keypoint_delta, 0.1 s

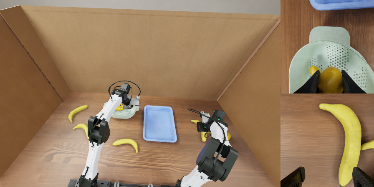R 465 775 403, 11 89 43, 99 -9 -7, 57. L -58 746 573, 32 90 31, 1 32 -95, 25. Camera 901, 1 72 69, 100 -2 0

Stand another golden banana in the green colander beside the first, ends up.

R516521486518507494523498474 L485515517486497519483516471
